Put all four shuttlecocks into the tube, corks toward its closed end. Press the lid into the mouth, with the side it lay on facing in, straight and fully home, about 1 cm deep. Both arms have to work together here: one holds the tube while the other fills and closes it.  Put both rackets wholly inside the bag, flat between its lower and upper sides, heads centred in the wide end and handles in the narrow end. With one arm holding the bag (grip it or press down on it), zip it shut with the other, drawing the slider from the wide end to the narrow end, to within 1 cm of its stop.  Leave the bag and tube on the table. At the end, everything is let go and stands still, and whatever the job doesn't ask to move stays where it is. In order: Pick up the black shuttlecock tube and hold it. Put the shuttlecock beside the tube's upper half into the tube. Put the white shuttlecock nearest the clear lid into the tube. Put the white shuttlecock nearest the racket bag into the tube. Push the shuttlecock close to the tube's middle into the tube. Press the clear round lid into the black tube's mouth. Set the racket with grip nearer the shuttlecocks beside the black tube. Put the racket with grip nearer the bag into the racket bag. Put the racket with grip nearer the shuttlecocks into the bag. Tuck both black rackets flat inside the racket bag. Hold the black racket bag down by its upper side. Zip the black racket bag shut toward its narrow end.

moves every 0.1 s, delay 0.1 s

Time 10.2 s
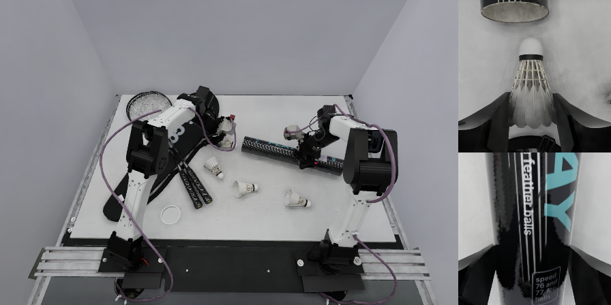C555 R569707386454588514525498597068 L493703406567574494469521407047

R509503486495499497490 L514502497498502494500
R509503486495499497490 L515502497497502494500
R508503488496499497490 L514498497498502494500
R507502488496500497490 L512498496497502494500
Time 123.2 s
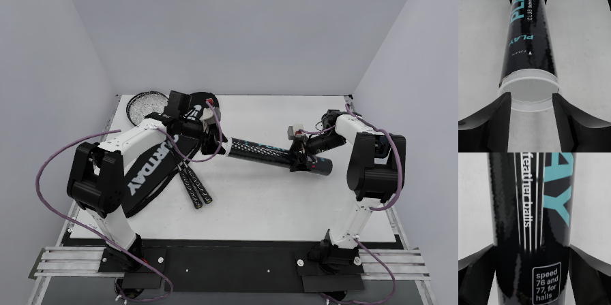C555 R552692374420560500499499600068 L497668374594535497498495400047

L503504503501499501512
L502504502500499501512
L502503501500500501512
L502503501500500501512
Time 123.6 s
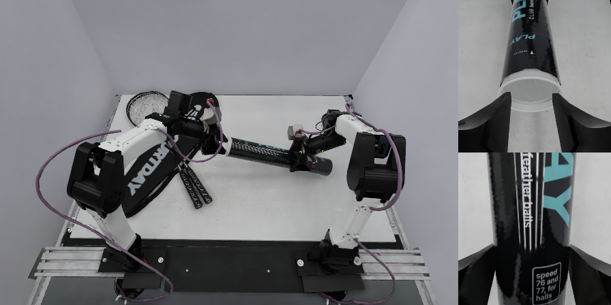C555 R552692374420560500499499600068 L497668375594535497499496400047

L502503501500500501512
L502503501500500501512
L501502501500500500512
L500501501500500500512
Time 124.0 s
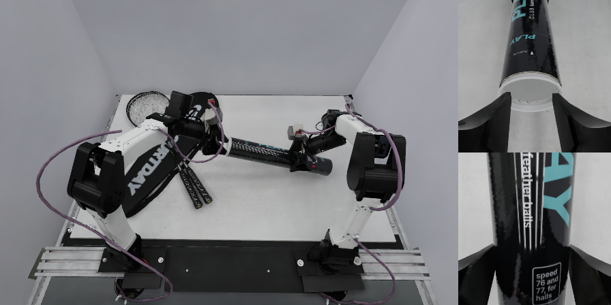C555 R552692374420560500499499600068 L498668375593536498499496400047

L500501502500500500512
L500501502500500500512
L500501501500500500512
L500501501500500500512
L500501501500500500512
L500501501500500500512
L500501501500500500512
L500501501500500500512
L501502501500500500512
L502502501500500500512
L505503501499500500512
L507504500499500500512
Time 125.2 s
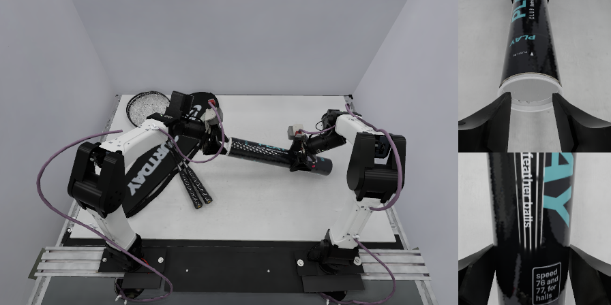C555 R552692374420560500500499600068 L498669375593536498499497400047

R499499499 L510504500499500500512
R498499499 L512504499500500500512
R496498499 L512504498500500501512
R494498499 L512505498500500501512
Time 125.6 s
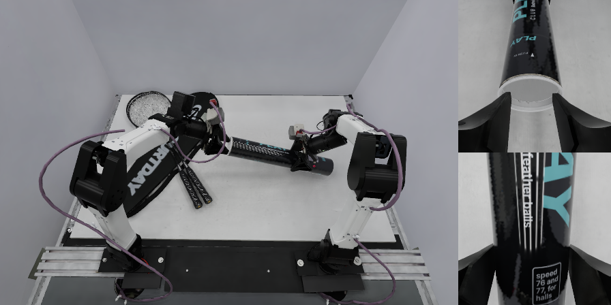C555 R553692374420560501500499600068 L499669376594535498499497400047

R494498499 L509504498499500501512
R492497499 L508504498499500501512
R491496498 L507505497499500501512
R490496498 L507504497500500501512
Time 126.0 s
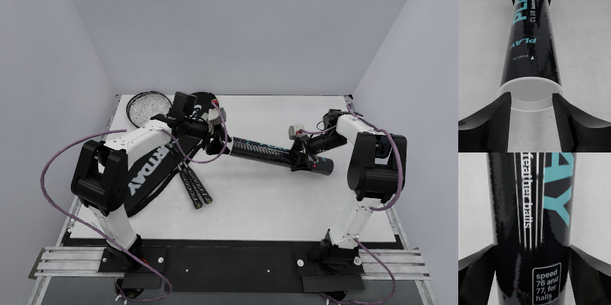C555 R554692375421561501501498600068 L500670376594535498499497400047

R489495498 L507504497499500501512
R489495497 L507504496499500501512
R489495497499499503490 L504503496499501501512
R489494497499499504490 L502502496499501501512
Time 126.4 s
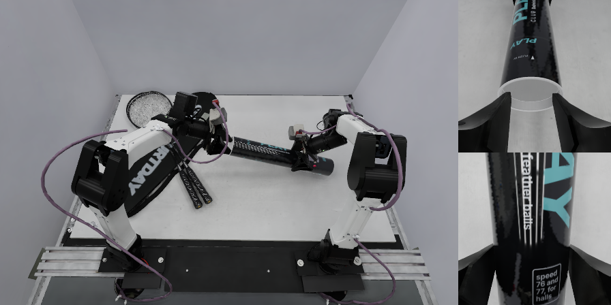C555 R554693375422562502501498600068 L501670376594535499500497400047

R490495497499499504490 L499501496499501501512
R492495497499499504490 L496500496499501501512
R492496497499499504490 L496500496499501501512
R493496497499499504490 L495500496499501501512
R494496497499499504490 L494499496499501501512
R494496497499499504490 L494499496499501501512
R494496497499500504490 L494499496499501500512
R494495497499500504490 L494499497499500500512
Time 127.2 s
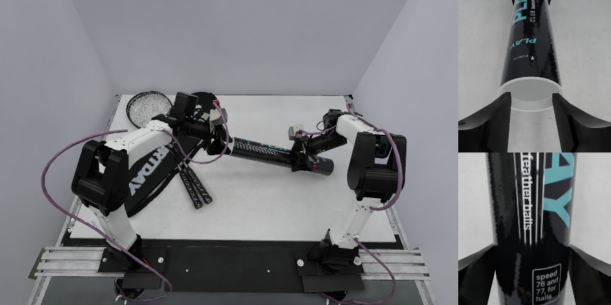C555 R554693375422562501500498600068 L501670376593536498499497400047

R494495497499500504490 L494498497499500500512
R494495497499500504490 L494499497499500500512
R494495497499500504490 L494499497499500500512
R494495498499500504490 L495499497499500500512
R494495498499500504490 L496499497500500500512
R494496499500500503490 L497499497500500500512
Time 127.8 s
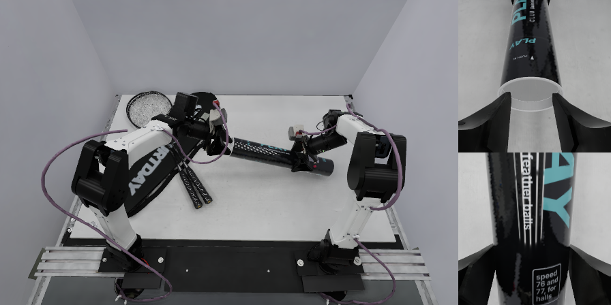C555 R554693374421562501500499600068 L501670375593536497499496400047

R495496500 L497499498500500500512
R497498500 L498501498500500501512
R498498500 L499502498499500501512
L500502499499500500512
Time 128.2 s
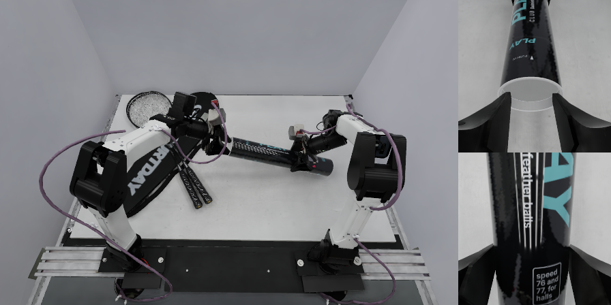C555 R553692374420560501500499600068 L500669375593536498499497400047

L500501500499500500512
L500501500499500500512
L500501500499500500512
L500501500499500500512
L500501500499500500496
hold
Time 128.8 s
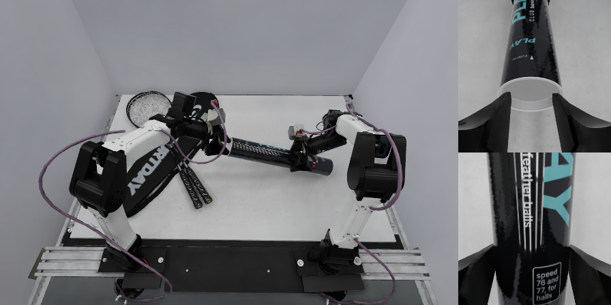C555 R553692374420560500500499600068 L499669375593536498499496400047

hold
R502500501
R503501501
R503501501
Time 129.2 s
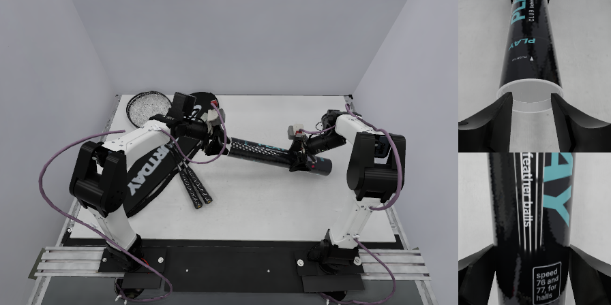C555 R552691374419559501500499600068 L499670375593536498499496400044

R503501501
R503501501
R503501501
R503501501
R503501501
R503501501
R503501500
R503502500
R503502500
R502502500
R502502499
R502502499
R502502499
R501502499 L497498501
R501502499 L494496500
R501502499 L484493500
R501502499 L476489499
R505502499499502499490 L465489498501497503500
R509503499499505499490 L460487497503495506500
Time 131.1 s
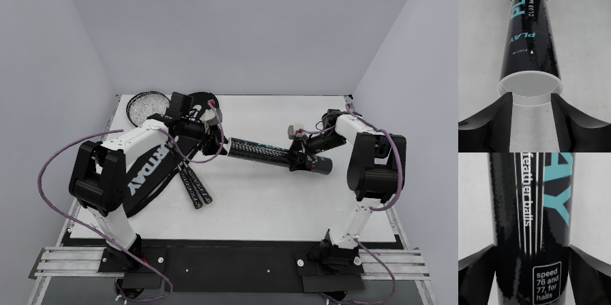C555 R552691374419559501500499600068 L496670375593536497499494400044

R518505499498511498490 L458487493506491510500
R528506499497517496490 L456487491509487514500
R536507501496522495490 L452492491510483518500
R500500500500500500490 L500500500500500500500
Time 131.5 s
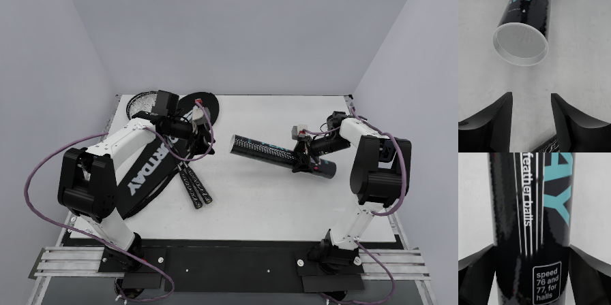C555 R558691373421560510513501599068 L484667373590543507509498400044

R500500500500500500490 L500500500500500500500
R495501500500497500490 L505504502498502498500
R499503500 L499497498
R499503500 L499490497503500500500
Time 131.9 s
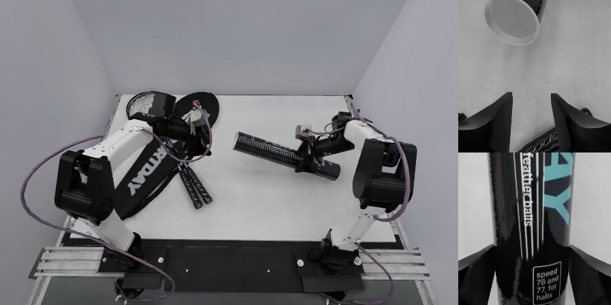C555 R558691373421560511514500599068 L483670374590544506509496401044

R500503500 L499490497503500500500
R505504501499502500490 L494491496504498502500
R509505501498505499490 L489491496504496504500
R519507500497512498490 L476494494505491509500
R530509500496518496490 L465499494506486513500
R539509501495524494490 L454505494506481518500
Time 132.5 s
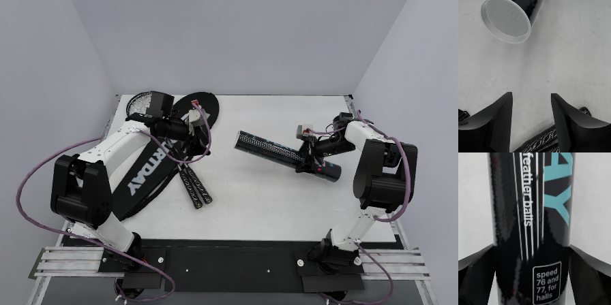C555 R560692372422561514520503598068 L482668373589545510512499401044

R543509504496526493490 L448507496507479520500
R544511505495527492490 L446509498506478522495
R545512504495527492490 L444511498506477523495
R546513505494527491490 L443512498506477523494
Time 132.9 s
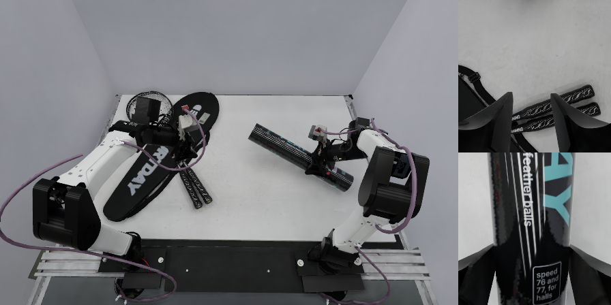C555 R571693371430565529543507590068 L470667371578556527528508404041

R547512505495527491490 L441513497505477524500
R548512505495528491490 L440511497505477524500
R549512504495528491490 L440511498504477524500
R549512504495528490490 L439512497504477525500
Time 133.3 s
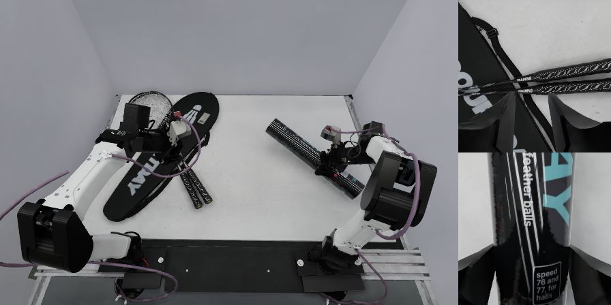C555 R583696371443570542566509575068 L456669369560567544543519412037

R550511505495528490490 L438511496503477525500
R550511504495529490490 L437510496503477525500
R551510504495529490490 L436508496503477525500
R552510503495529490490 L436508495503477526500
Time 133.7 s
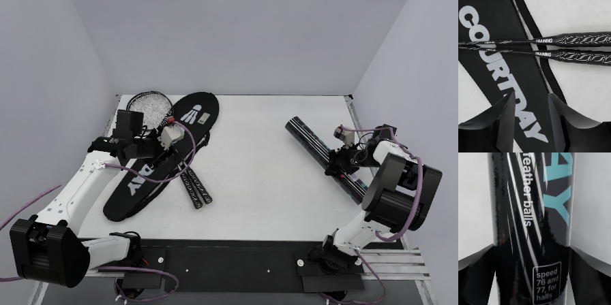C555 R594698371459576550583509555068 L442672368537575555554531422037

R552510504496529489490 L436507494503477526500
R550512504496528490490 L436505493503477526500
R547515503495526490490 L435503493503477526500
R540519503495522492490 L435502494502477526500
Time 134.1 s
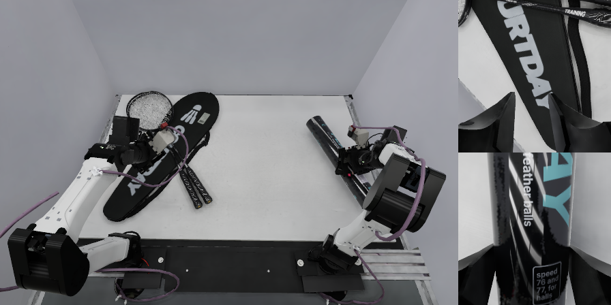C555 R607699371479581554596505529068 L426676366508579561561545434037

R535524502494519493490 L435500495502477526500
R531526502494516495490 L436499496502477526500
R530526502494515495490 L436498496502477527500
R527521502495513495490 L436499495502477527500
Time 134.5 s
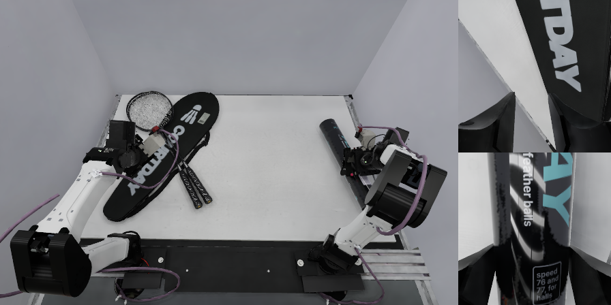C555 R612704371487584552599505516068 L413677364485579560562555444037

R524518502496511494490 L436499495501477527500
R521514500496508494490 L437497494501478527500
R518512499496506495490 L439495494501478526500
R516512498496505495519 L449493495502482523500
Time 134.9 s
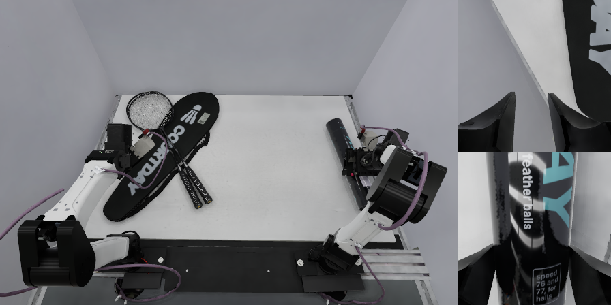C555 R615706371491585552599504510068 L396680363456573553559568456037

R515511498496504496520 L458491495502485520500
R515503499496504496518 L471490496502490515500
R514493500497504496500 L479489497502492511500
R512476501498503496500 L484491496501494509500
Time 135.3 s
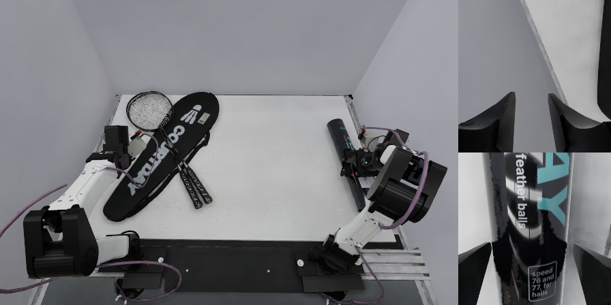C555 R616707371493586550600504507086 L388680363445567550555574461037

R509462502499502496500 L487493496500494508500
R507454501499502497500 L487493495500495507500
R495453501500501497494 L488494495500495507500
R482458501499501497494 L489494495500496506500
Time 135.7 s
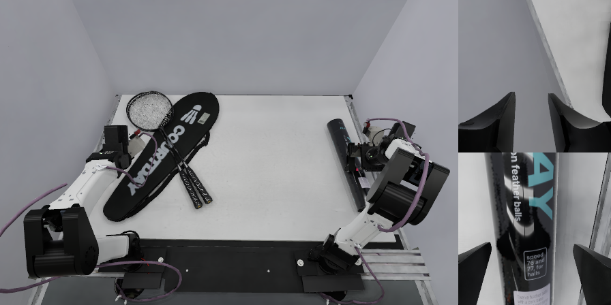C555 R618696372495586551600502506085 L387679363442565549553576463037

R478471499498501498495 L492496496500497505500
R468481501498501498489 L495497497500498503500
R465487504499501498489 L498498499
R460489505499502497493
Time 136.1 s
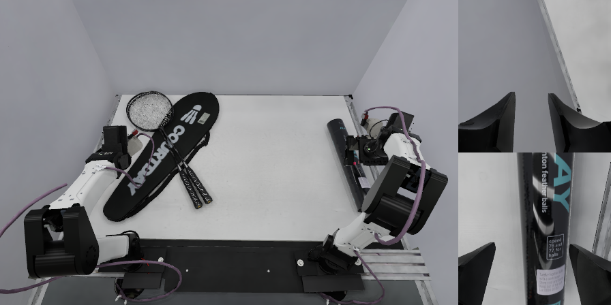C555 R609689373495586550600502507070 L385678362438562548551578464037

R469494502499502498500
R469498500498503498490
R468500500498504498490
R461500501498504497493
